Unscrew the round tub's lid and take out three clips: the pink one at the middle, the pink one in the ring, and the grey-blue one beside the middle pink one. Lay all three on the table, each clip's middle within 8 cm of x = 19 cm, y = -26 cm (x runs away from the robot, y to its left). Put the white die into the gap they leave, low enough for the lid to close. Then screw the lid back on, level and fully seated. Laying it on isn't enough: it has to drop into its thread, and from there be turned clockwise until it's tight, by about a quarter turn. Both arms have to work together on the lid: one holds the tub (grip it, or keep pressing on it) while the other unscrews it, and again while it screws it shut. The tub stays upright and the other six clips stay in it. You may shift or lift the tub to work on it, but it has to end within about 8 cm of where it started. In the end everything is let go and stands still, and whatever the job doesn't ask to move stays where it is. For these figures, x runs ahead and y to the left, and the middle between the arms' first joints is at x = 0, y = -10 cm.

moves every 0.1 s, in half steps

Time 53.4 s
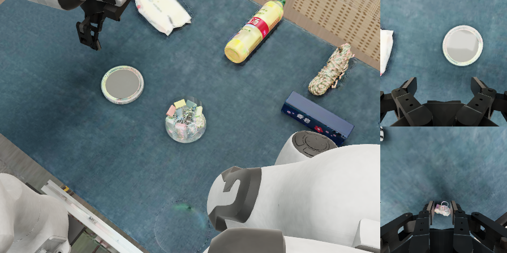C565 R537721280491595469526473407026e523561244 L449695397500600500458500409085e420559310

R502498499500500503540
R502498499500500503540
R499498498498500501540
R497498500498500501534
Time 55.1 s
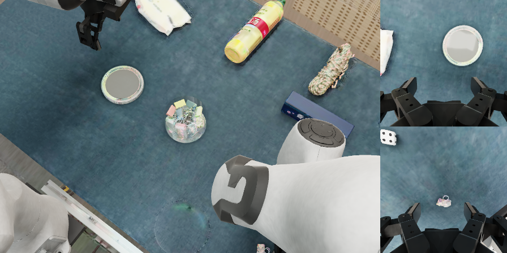C565 R537714285491595471527474407068e524559237 L449695397500600500458500409085e420559310

R461412569529492492500
R446440568523492494500
R438472564514494495500
R451494545507496495500
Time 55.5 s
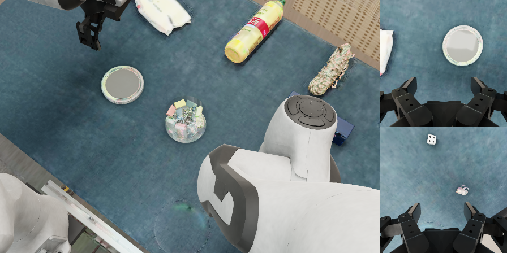C565 R531703296494598482530485406068e523557226 L449695397500600500458500409085e420559310

R451504555505498497500
R450508568505498497500
R446512583507498495500
R454514570505498497500
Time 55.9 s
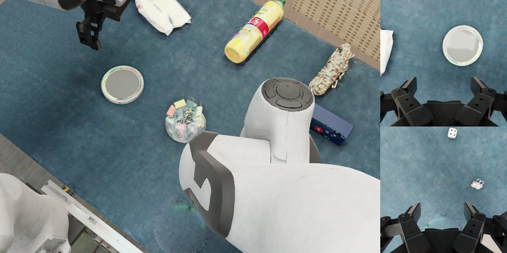C565 R525702304495599485531487406068e521558229 L449695397500600500458500409085e420559310

R452518571505498497500
R450518575505500497500
R446514583508500497500
R454514570505500497500
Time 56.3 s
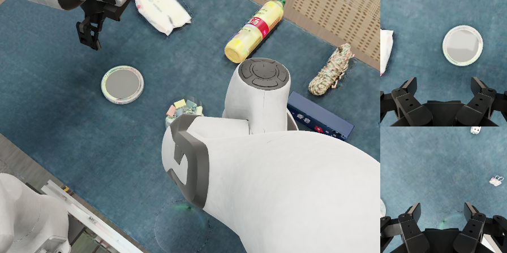C565 R518702314496599488532490406068e519559236 L449695397500600500458500409085e420559310

R452514571505500497500
R450514575505500497500
R444512584508500497500
R454512570506500498500
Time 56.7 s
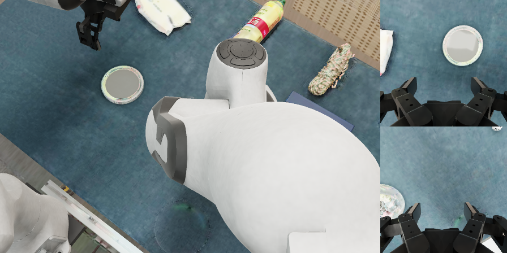C565 R512701324497599490533492406068e516560243 L449695397500600500458500409085e420559310

R451514572508500497500
R449514576508500497500
R443514585508500497500
R452514571506500498500
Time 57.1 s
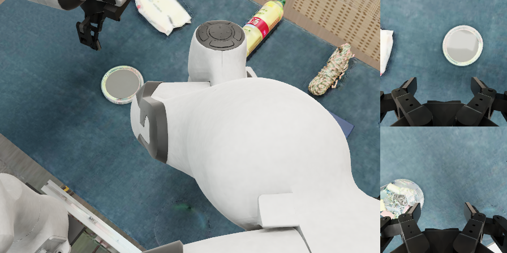C565 R506701334498600494534495406068e514563249 L449695397500600500458500409085e420559310

R452514574508500497500
R452514571508500497500
R452512571508500497500
R456512566508498497500
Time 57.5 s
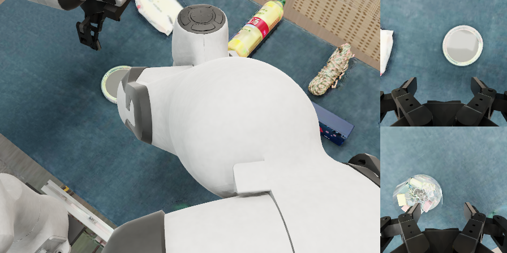C565 R500701343498600496535497406068e512565254 L449695397500600500458500409085e420559310

R466512552505498497500
R474518543
R478522535
R482524530
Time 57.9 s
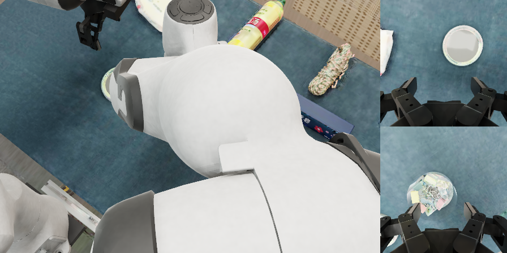C565 R496702349498600498536498407068e510567258 L449695397500600500458500409085e420559310

R481524526502500496500
R481522526
R482520523505500497500
R483518524505500497500
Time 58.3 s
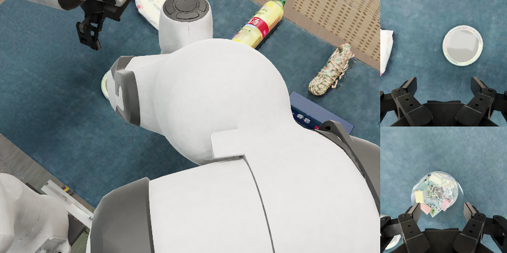C565 R495704351499600498536498407068e509569261 L449695397500600500458500409085e420559310

R483518524505500497500
R487516519505500497500
R489514515
R491512511
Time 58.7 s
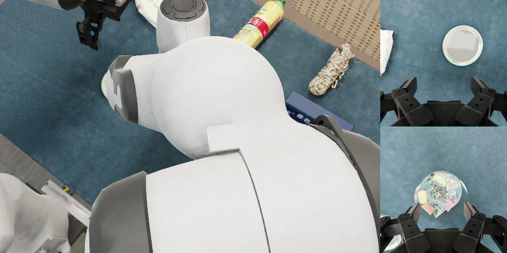C565 R494705352499600498536499407068e509570262 L449695397500600500458500409085e420559310

R491510511
R491508511
R494508509
R499506506
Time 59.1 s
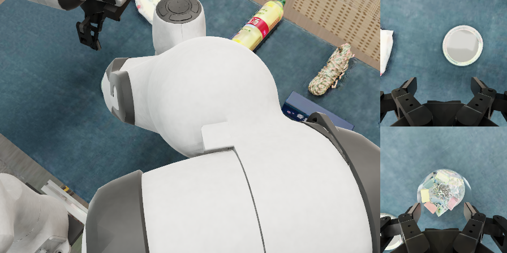C565 R492706353499600499536500407068e508570263 L449695397500600500458500409085e420559310

R503504505
R507500503
R507498503
R504496499
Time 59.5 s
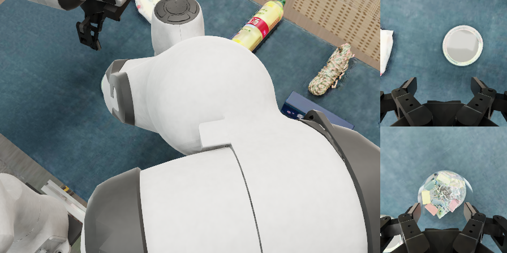C565 R493707354500600500536500407068e508571264 L449695397500600500458500409085e420559310

hold
hold
hold
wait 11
R502506503500510500465
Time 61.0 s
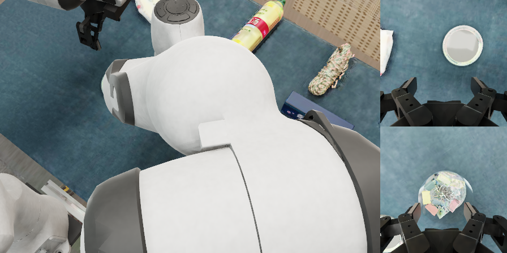C565 R493706354500600500535500407068e507571264 L449695397500600500458500409085e420559310

R505514507500518500465
R503514508500516500466
R501520509500512500481
R500524510500510500500
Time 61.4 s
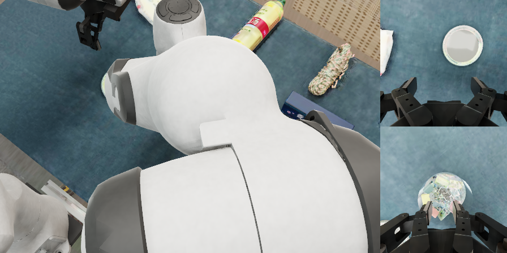C565 R494707354500600500528500404033e508571264 L449695397500600500458500409085e420559310

R497530510500506500500
R497534510
R497534512
R497532512
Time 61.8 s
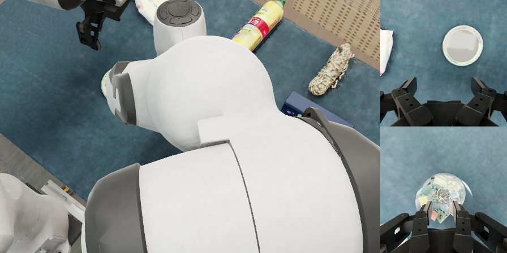C565 R494709354501600499527499404033e507572265 L449695397500600500458500409085e420559310

R495530513
R495528513
R495524513
R495520513
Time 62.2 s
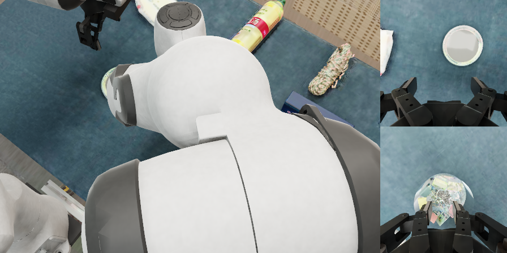C565 R494710354501600499527499404033e507572266 L449695397500600500458500409085e420559310

R493518515
R493516515
R494514512
R495512511
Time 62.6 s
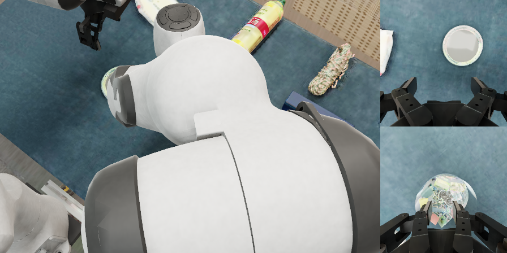C565 R494712355501600500527500404033e507573267 L449695397500600500458500409085e420559310

R496508508
R496502505
hold
R499496498
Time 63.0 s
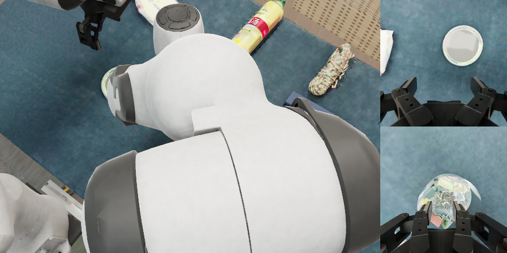C565 R494713356501600500526500404033e506574268 L449695397500600500458500409085e420559310

R499496498
R499496498
R499496498
R500496497
R500496497
R500496497
R500496497
R500496497
R500496497
R500496497
R500496497
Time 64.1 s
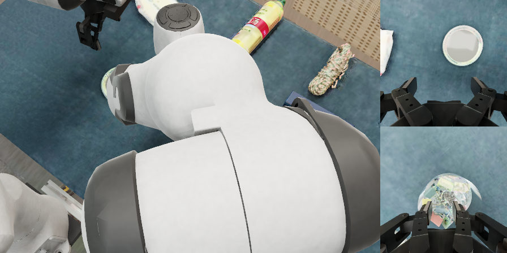C565 R493713356500600500526500403033e506574268 L449695397500600500458500409085e420559310

R500498497
R500498497
R502500496
R501500494
R501500494
R501502494
R503504493
R503506493
R501506494
R501508494
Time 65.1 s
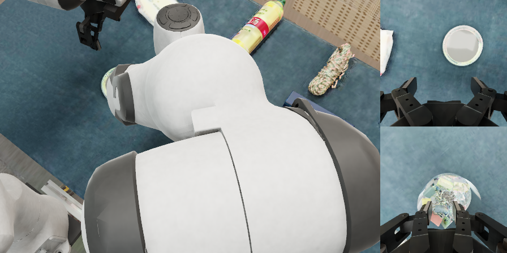C565 R493713355500600500526500404033e506574268 L449695397500600500458500409085e420559310

R500508497
R500508497
R500508497
R502508499
R500506500
R500506500
R500506500
R500506500
R500506503
R500506503
R500504503
R500504503
R500504503
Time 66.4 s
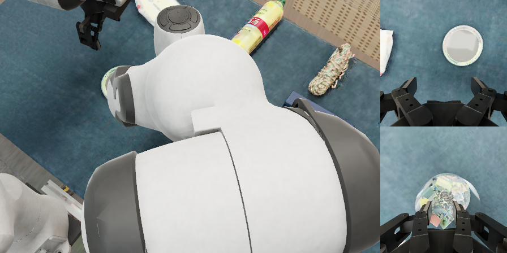C565 R494713355500600500526500404033e506574268 L449695397500600500458500409085e420559310

R500504503
R500504500
R500504500
R500504500
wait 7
R500502500498500501494
R500502500498500501494
R500502500498500501494
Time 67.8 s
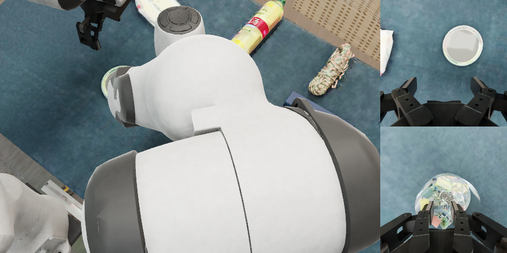C565 R494714355500600500526500404028e506574268 L449695397500600500458500409085e420559310

hold
hold
hold
hold
